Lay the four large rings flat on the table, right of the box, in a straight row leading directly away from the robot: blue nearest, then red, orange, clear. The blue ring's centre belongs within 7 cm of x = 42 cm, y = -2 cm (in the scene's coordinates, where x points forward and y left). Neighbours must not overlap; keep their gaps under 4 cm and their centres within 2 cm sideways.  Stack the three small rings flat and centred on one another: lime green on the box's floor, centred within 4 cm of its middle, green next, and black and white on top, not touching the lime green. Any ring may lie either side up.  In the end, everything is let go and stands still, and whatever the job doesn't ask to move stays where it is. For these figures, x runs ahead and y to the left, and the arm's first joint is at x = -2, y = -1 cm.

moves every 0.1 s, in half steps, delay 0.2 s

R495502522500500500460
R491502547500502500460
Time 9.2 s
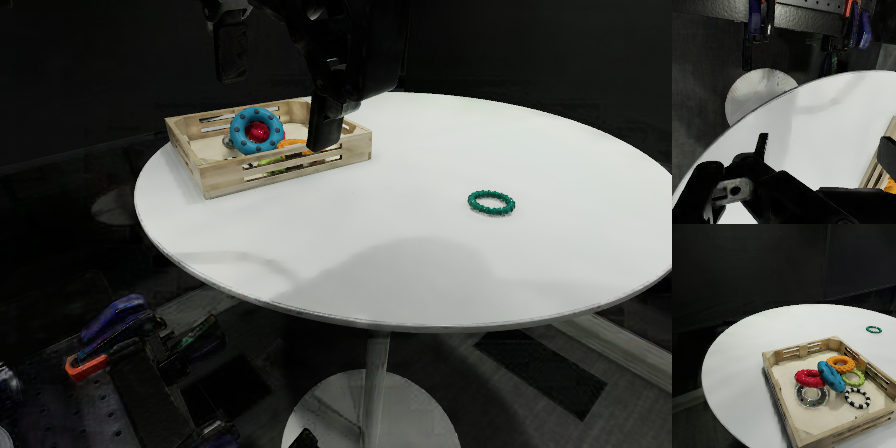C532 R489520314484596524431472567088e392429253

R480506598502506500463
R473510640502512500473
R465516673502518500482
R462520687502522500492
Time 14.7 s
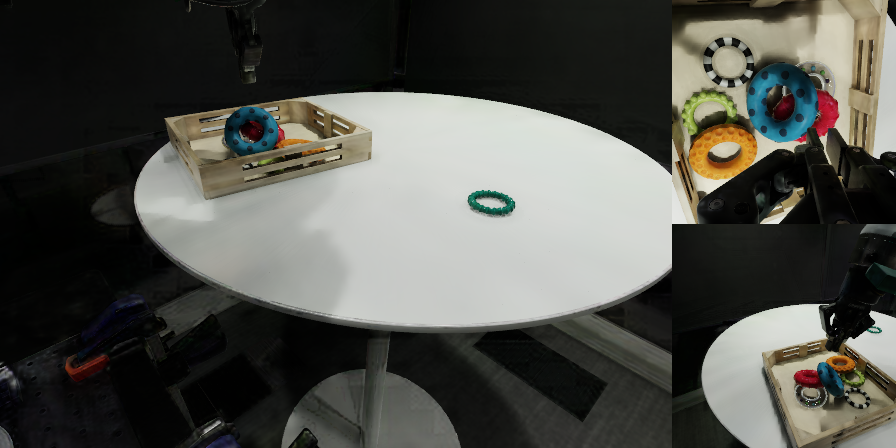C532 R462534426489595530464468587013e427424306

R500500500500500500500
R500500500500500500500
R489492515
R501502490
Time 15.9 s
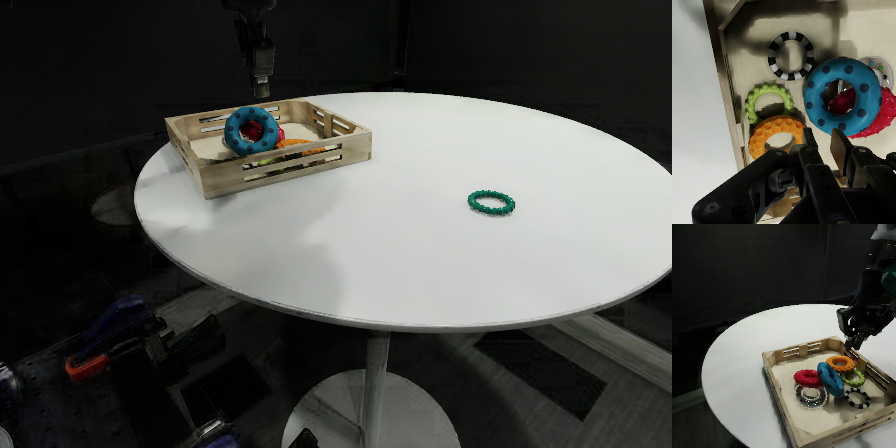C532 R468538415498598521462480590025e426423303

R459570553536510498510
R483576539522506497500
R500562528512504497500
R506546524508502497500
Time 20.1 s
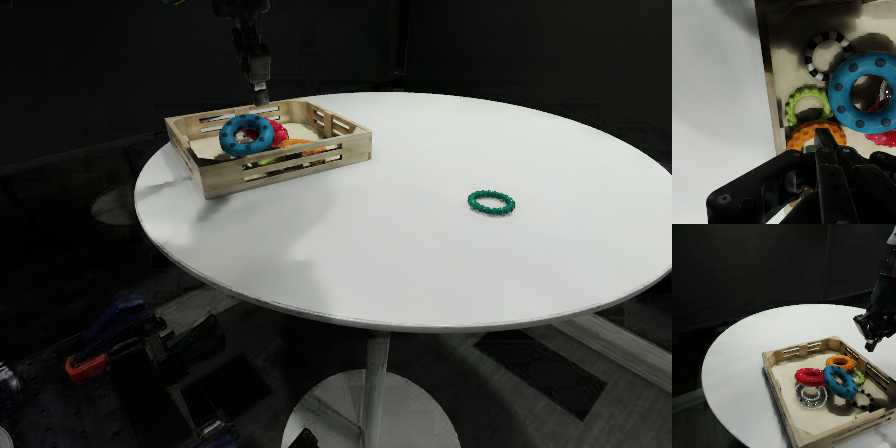C532 R471539402506599510463493593000e423421298

R469504514510484501540
R450508531530466502540
R437512540548448505537
R438516532551446507528
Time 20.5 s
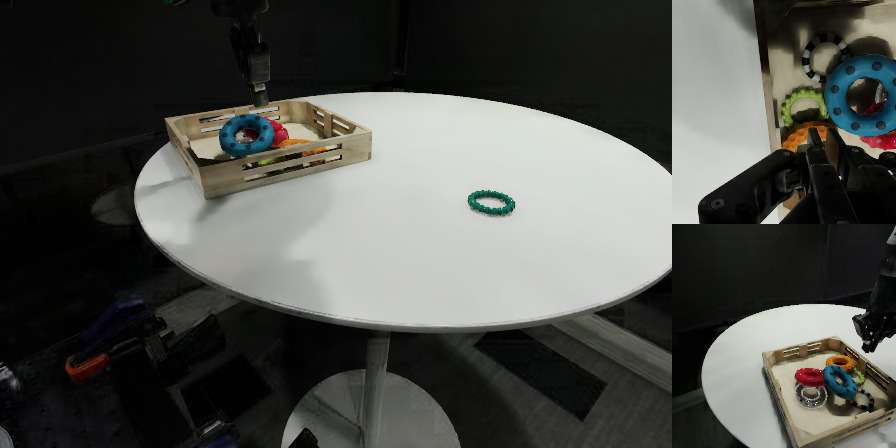C532 R469539404505599514458490590016e423421298

R455512515544454501519
R465508512540458499510
R471506510536464498500
R473516514528470496500
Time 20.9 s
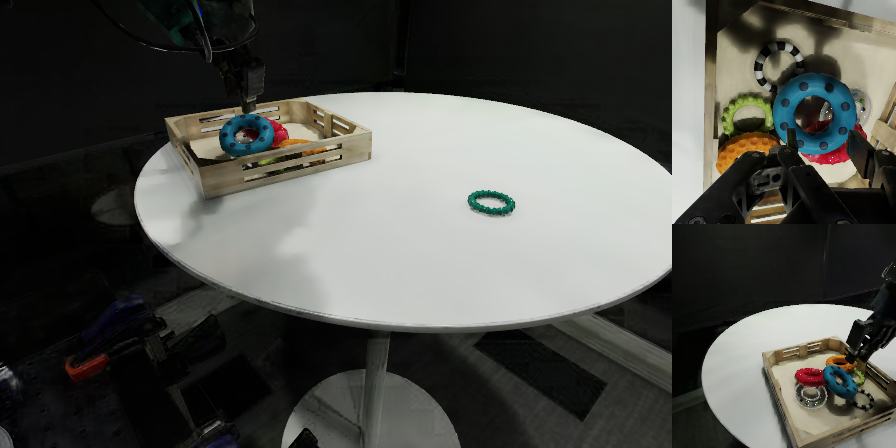C532 R461541412494593536439468572048e423421298

R475528520522478497500
R485526513512488495500
R495520508506494496500
R504510506
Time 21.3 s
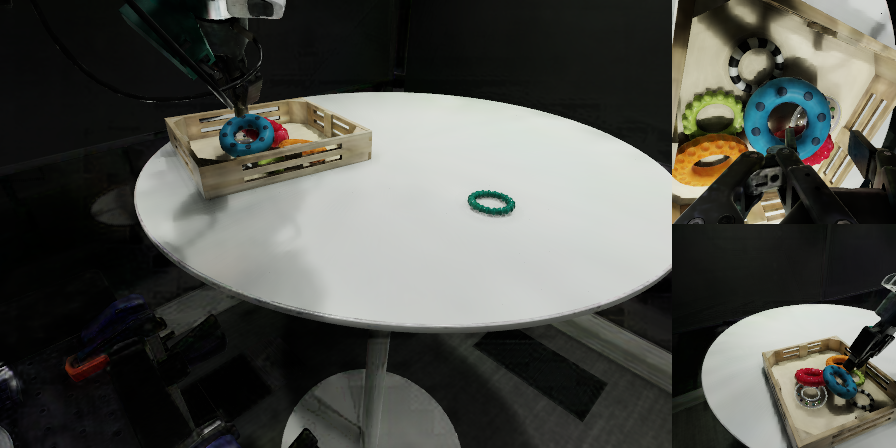C532 R455543415486586549429457556049e422421299

R508500505
R508498503
R506498502
R504500502
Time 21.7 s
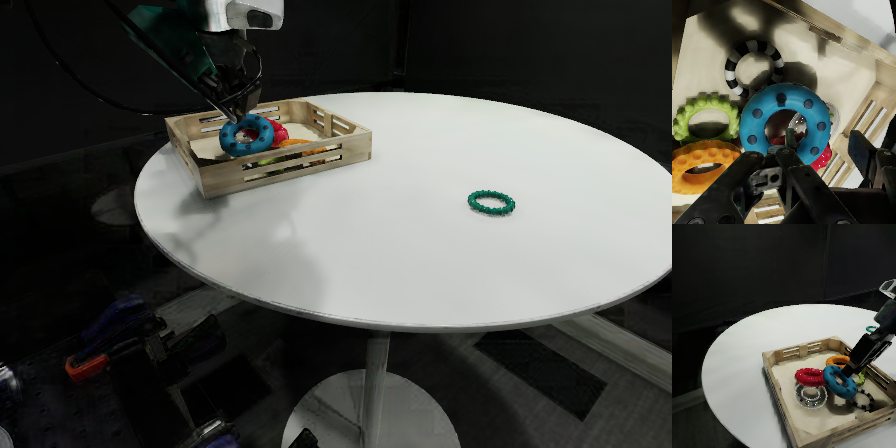C532 R455545416486586549428457554049e423422302

hold
hold
hold
hold
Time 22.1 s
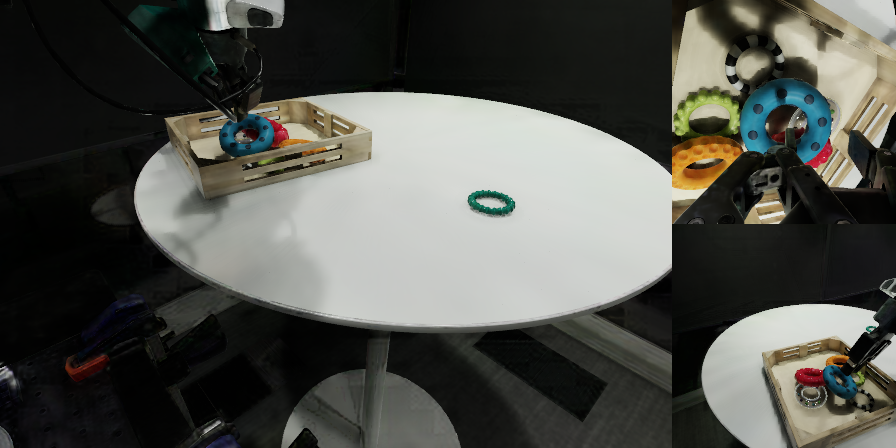C532 R455545416487586550428457554049e423422302

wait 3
R495508514
R492516531
R491532541
R491548543
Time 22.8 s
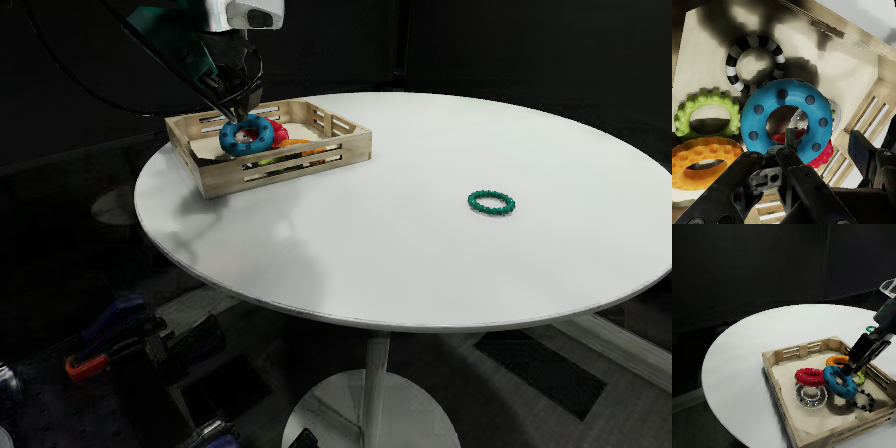C532 R455545416487586550428458554049e423422303

R491556541
R493560539
R496546532
R498532528
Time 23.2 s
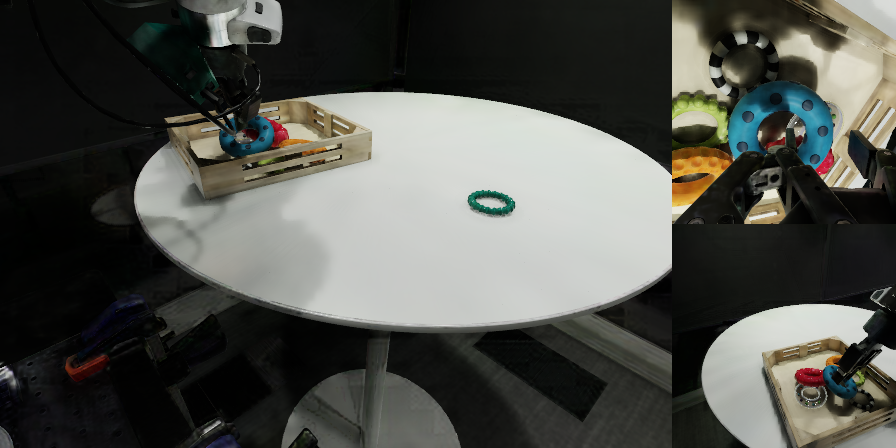C532 R454551421487586550428457554049e424424309

R499516520502500500460
R499506516502500500460
R499498510502500500460
R499494508502500500464
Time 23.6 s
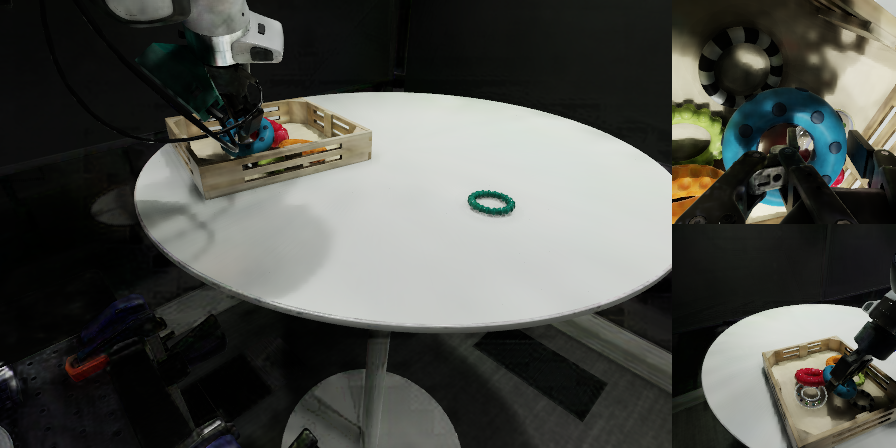C532 R453557424487586549428458555041e425427316

R498494506502500500470
R498496506502500500470
R498496504500500500470
hold
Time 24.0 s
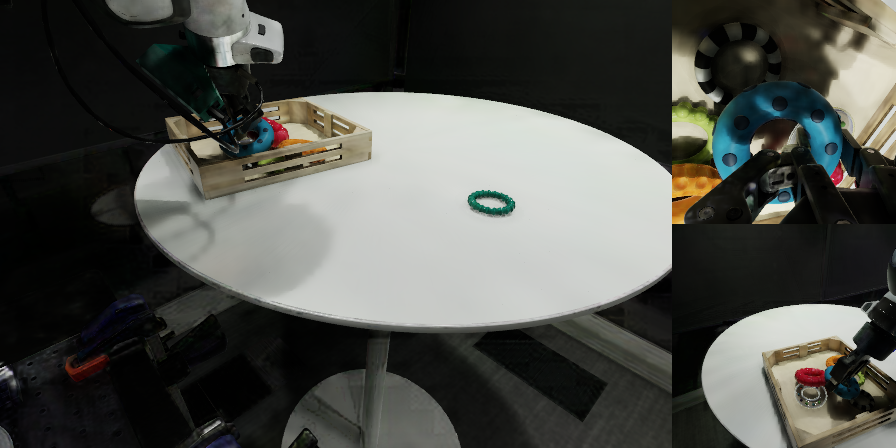C532 R453557424487586550427458554030e425427316

hold
hold
hold
hold
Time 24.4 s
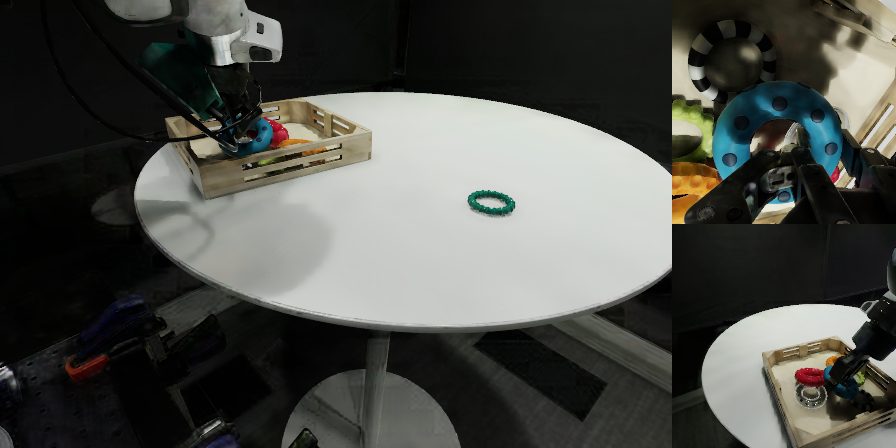C532 R453556425487586550427458554030e425427316

hold
hold
R498494498
R500486496
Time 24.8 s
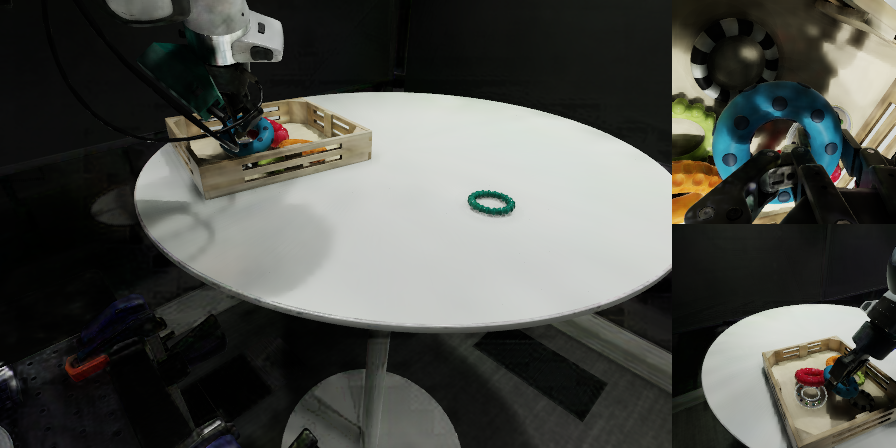C532 R453556425488586550427458554030e425427316

R500478494
R499468492
R499470490
R497474488
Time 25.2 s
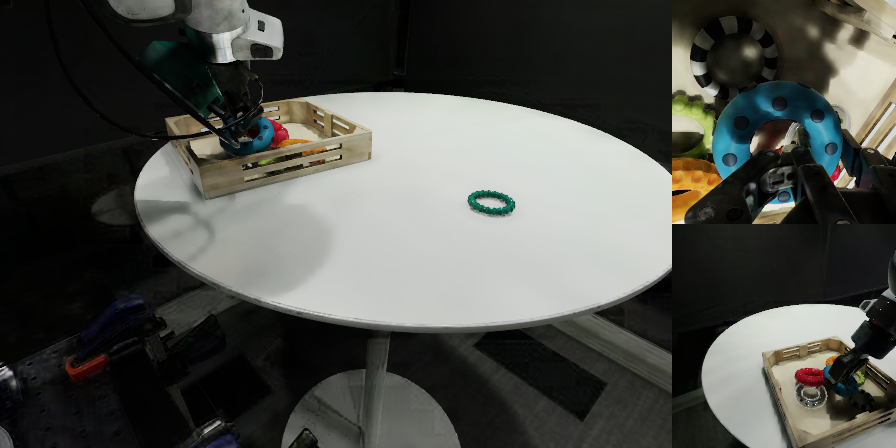C532 R453556425488586549427458554030e425427316

R497484486
R497490482
R495494482
R495494482
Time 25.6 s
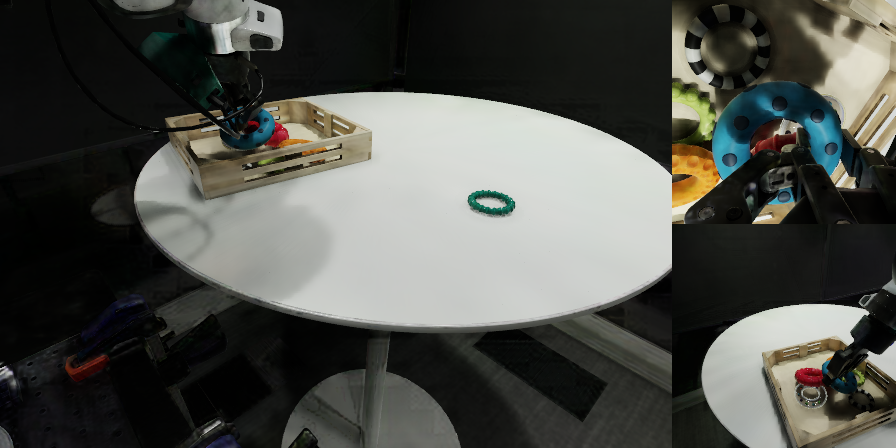C532 R454553426489586550427458554030e425426315

R493492484
R493492488
R493494492
R496498496
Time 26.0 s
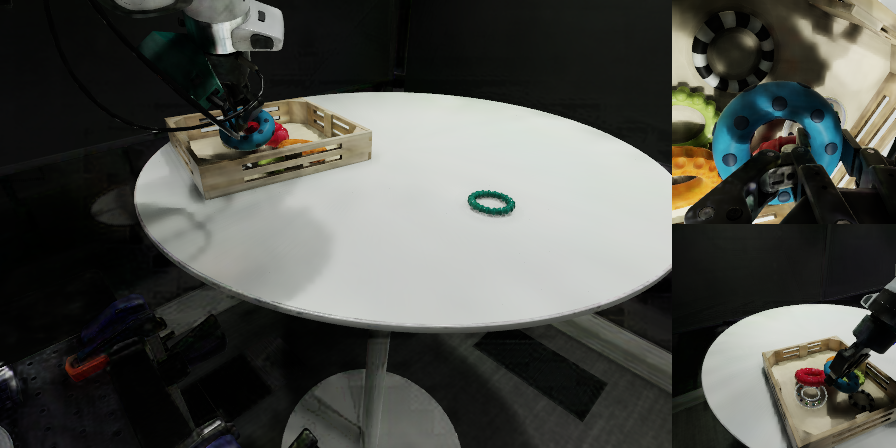C532 R454553425488586550427458555030e425426314

hold
hold
R498502504
R500502504
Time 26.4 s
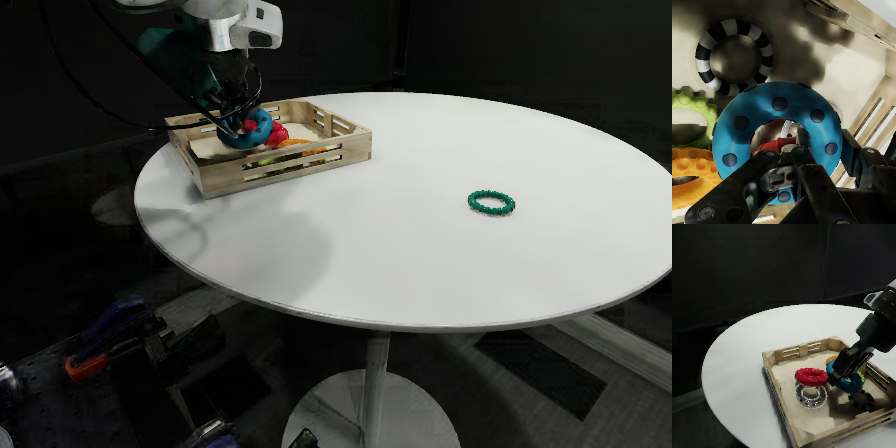C532 R453552423487586550427458554030e424425312

R502502504
R502502504
R504502504
R502502504
R502502504
R502502504
R504482498
R506462494
R514436471496500498490
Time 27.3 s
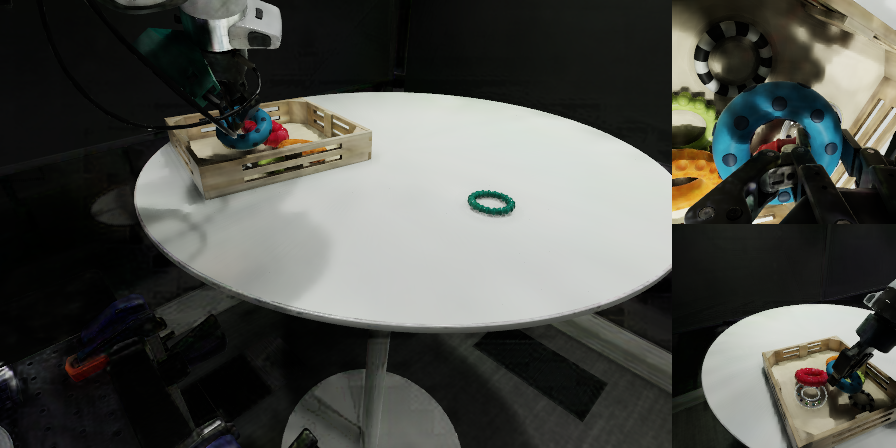C532 R453552423487586550427458554030e424425311

R520414447492502499490
R541422401484504499490
R557440362476506498490
R573472333468510496490
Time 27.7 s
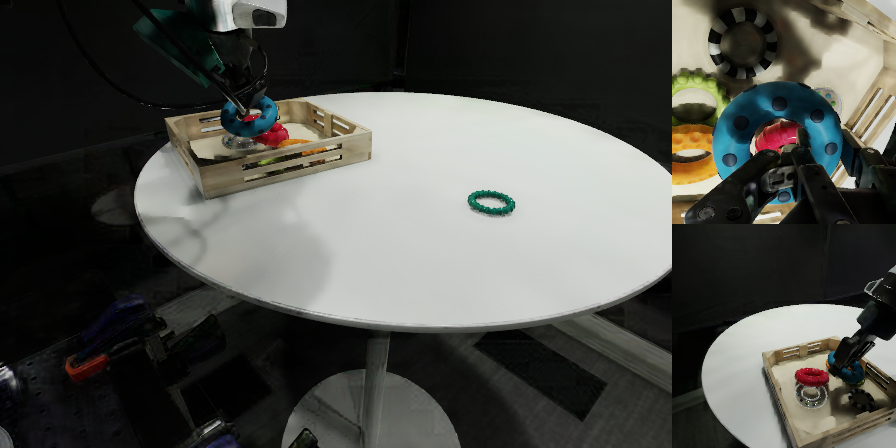C532 R457545422489588547427461556030e424423306

R582498322464512496490
R583520326462512495490
R581534334460512495490
R580546342461510493490
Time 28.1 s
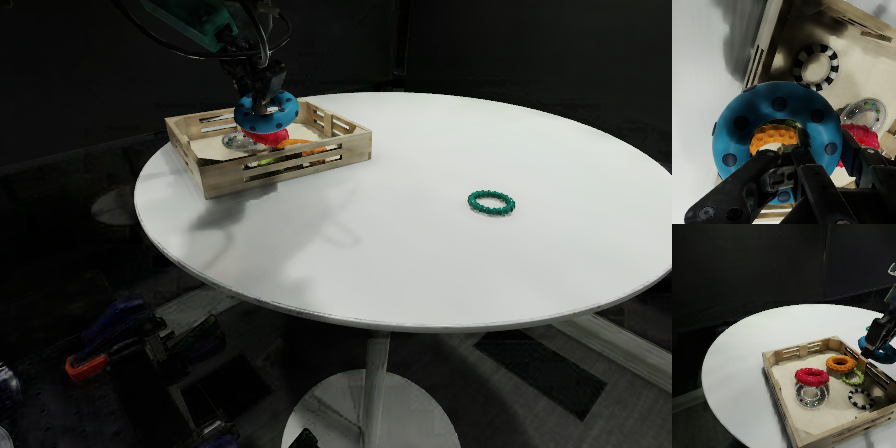C532 R469541400493594532429473565030e423420293

R580554348462510495490
R575568361466508494490
R572580373470508496490
R554586408478506497490
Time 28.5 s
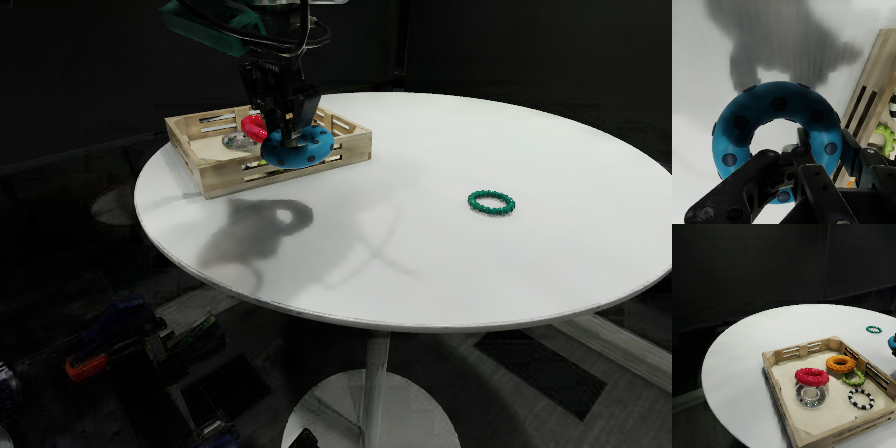C532 R483549377498599513432489572030e424420289

R538588437484504499490
R522572472492502499490
R511558491
R508536501
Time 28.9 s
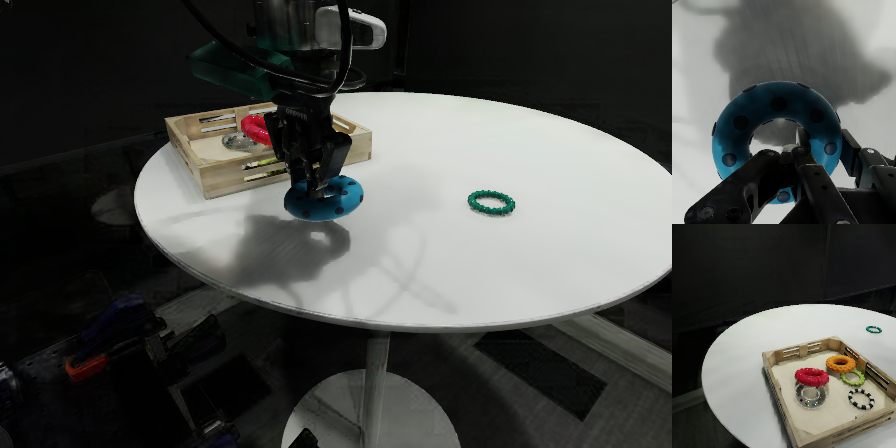C532 R490560362499600501434499575030e428421292

R506518504
R506506504
R506500504
R506500504
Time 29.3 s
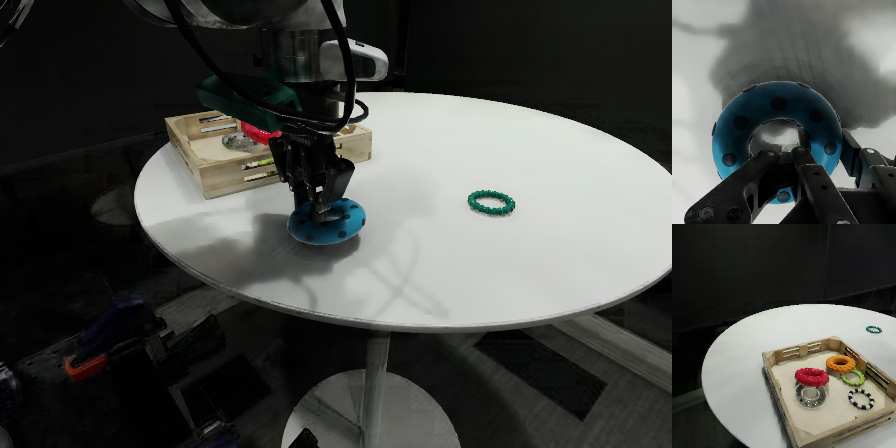C532 R491566360499600499435500576030e431422297

R506500504
R504500504
hold
hold
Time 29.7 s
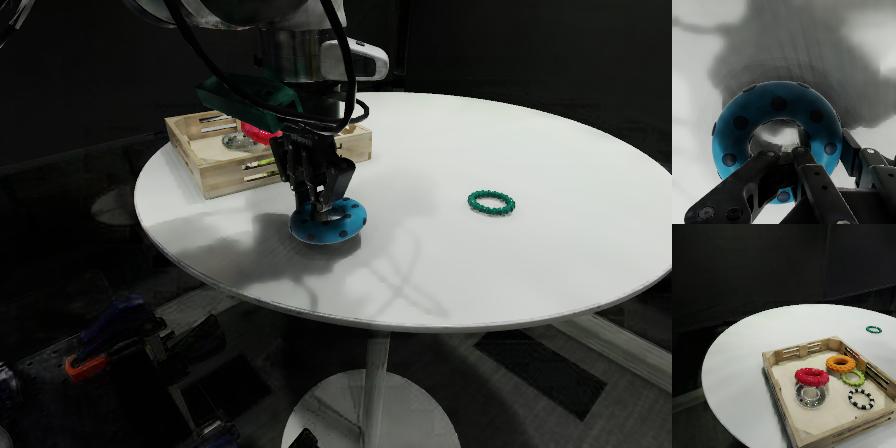C532 R491566361499600500435500576030e431422297

hold
hold
hold
R500502500500500500515
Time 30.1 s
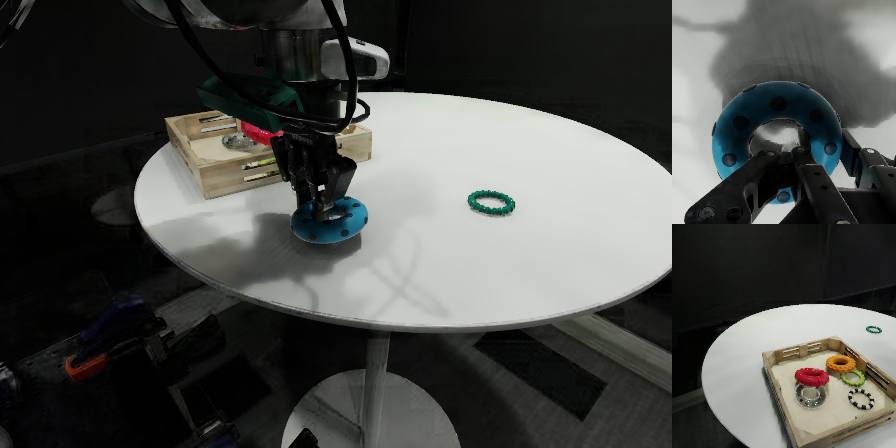C532 R492566361500600500434500575030e431422297

R500500500500500500515
R500500500500500500515
R500500500500500500508
hold
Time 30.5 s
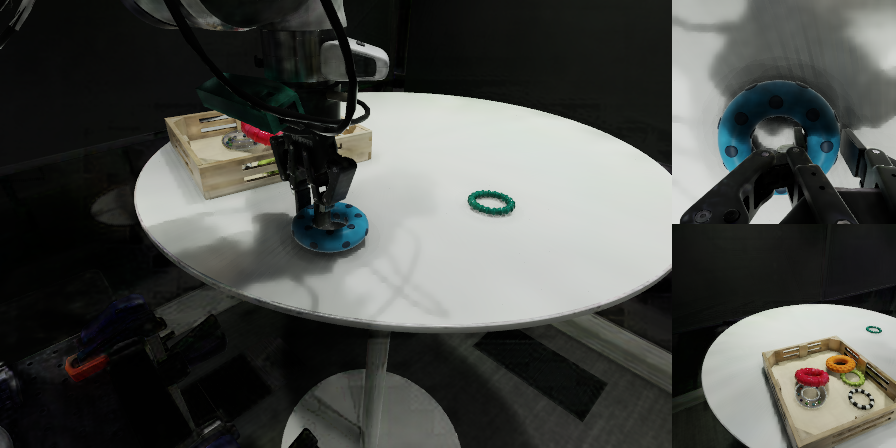C532 R492566361500600500434500575040e431422297

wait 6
R500476500
R500454500
R497422520
R491396541498500504500
R480396590495500508500
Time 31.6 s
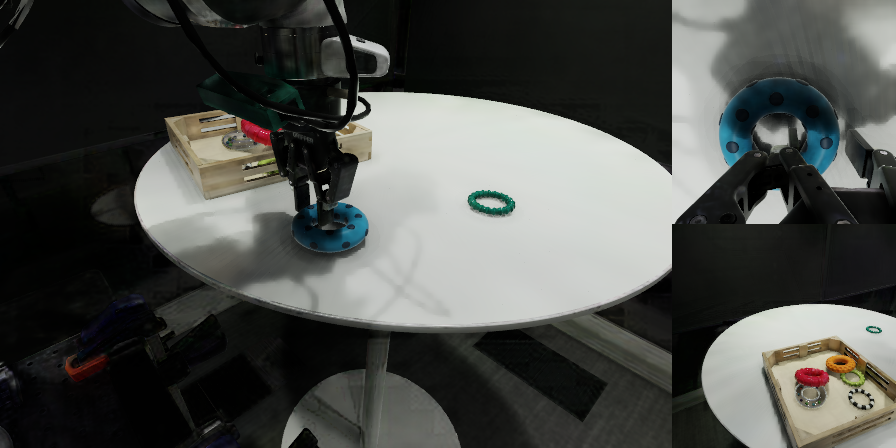C532 R492565362501600500434500575045e431422297

R473406632491498513500
R465434667487500517500
R461460689486500523500
R461490701484502527500
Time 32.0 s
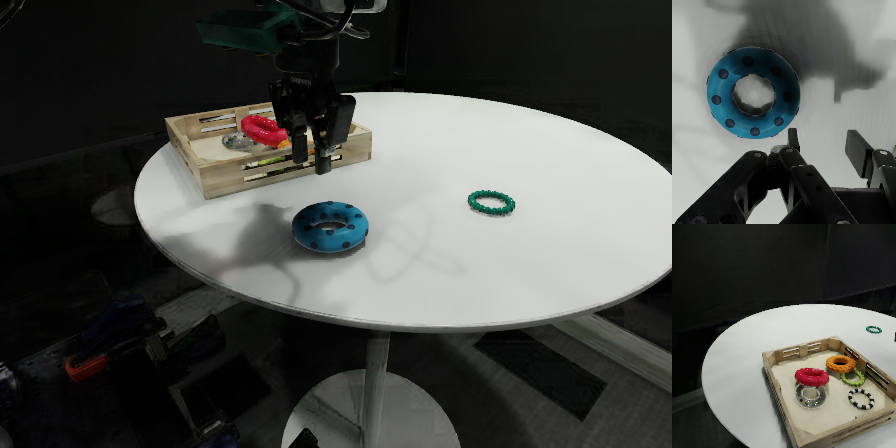C532 R491550373499600498434501575045e428422296

R466508707484502529500
R469524700484502527500
R471530694486500523500
R474538652489500519500
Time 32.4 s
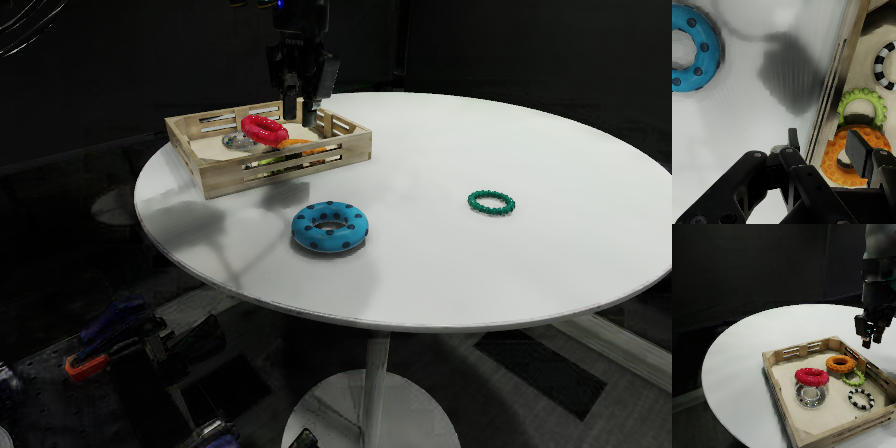C532 R485545399492599492434501575045e434427311

R476540614493500515500
R480528567497502512500
R482512537499502512500
R483498521499502510500
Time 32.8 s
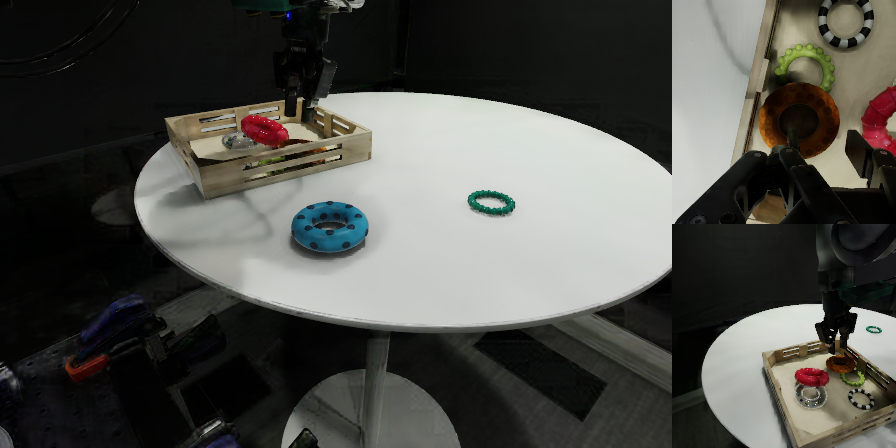C532 R483551419487598487434501575045e441438328

R481488513499502510500
R481488509499500510500
R481490509499500510500
R484496507501500508500
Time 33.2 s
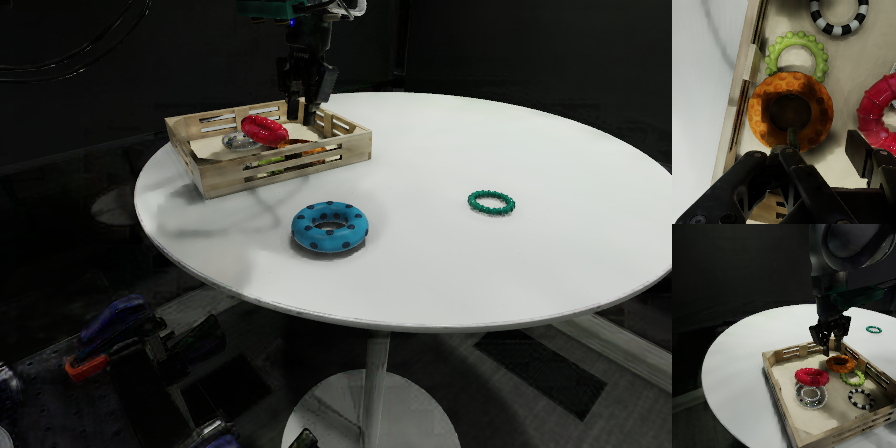C532 R483553422486598487434501575045e442440331

R490500507
R494504502
hold
hold
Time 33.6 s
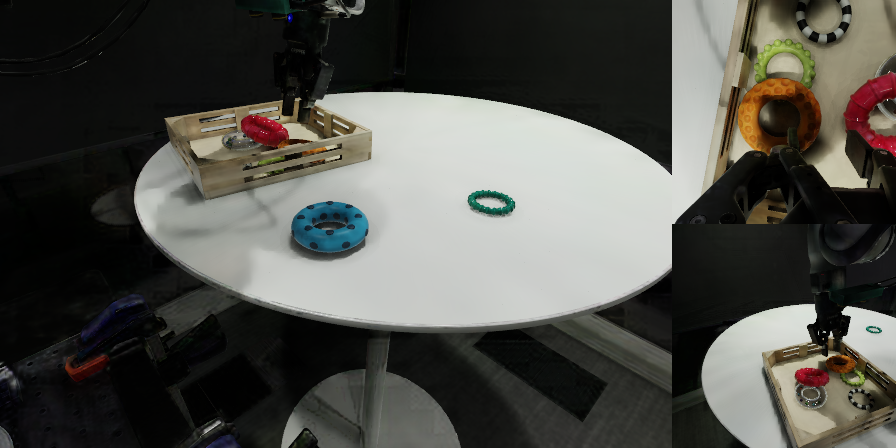C532 R481551423482597487435498576045e442441332

hold
hold
hold
hold
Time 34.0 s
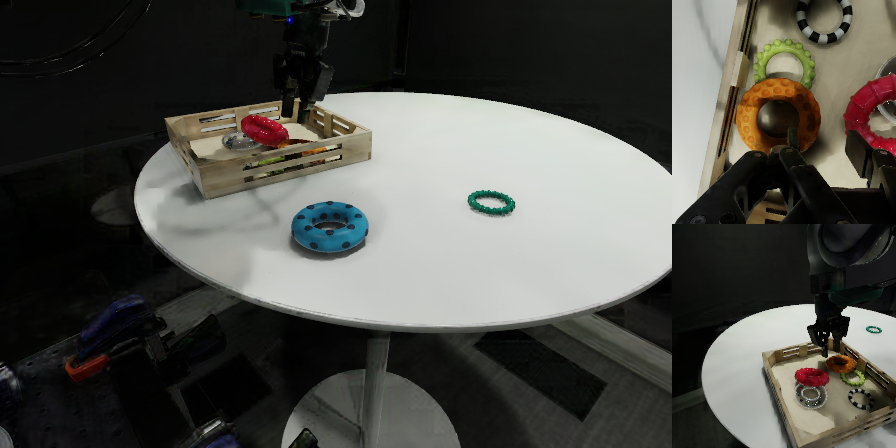C532 R481552423482597487434498575045e442441332

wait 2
R498520496
R493542490
R489566487498500498500
R487586485
R489578489
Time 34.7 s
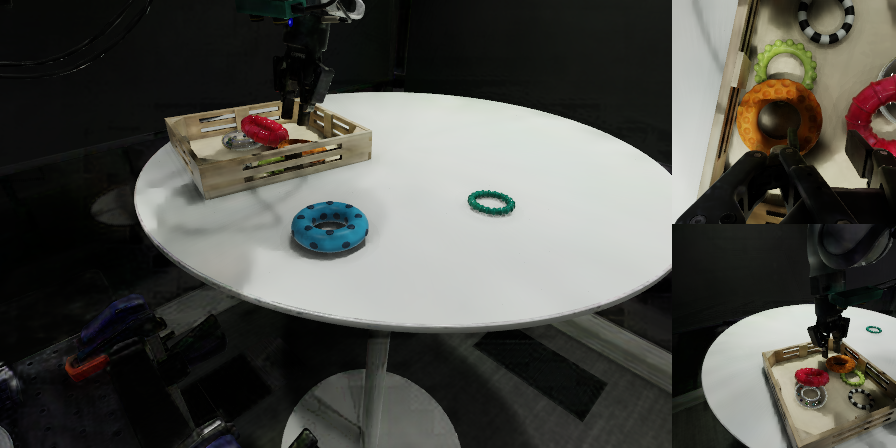C532 R480554423481597486434498575045e442442333

R491564491
R496540494502500498460
R500520496504500498460
R500508498504500498460
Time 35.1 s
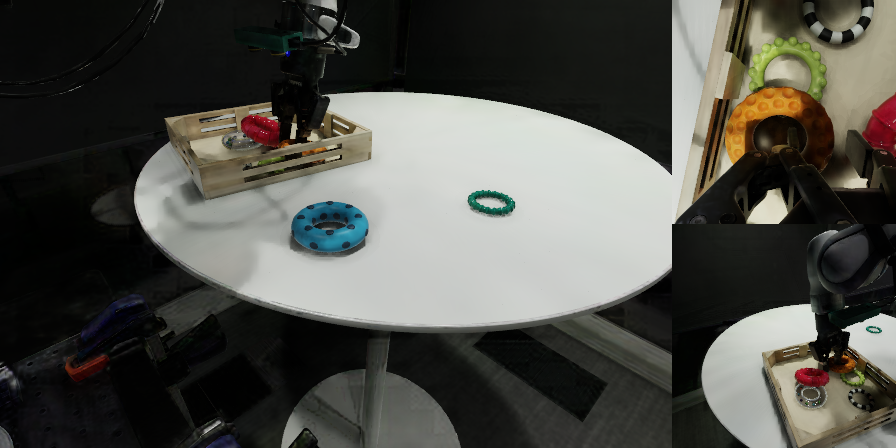C532 R479564421481597484434499575043e443444335

R500504498504500498468
R500502498504500498475
R500502498504500498475
R500502496504500498475
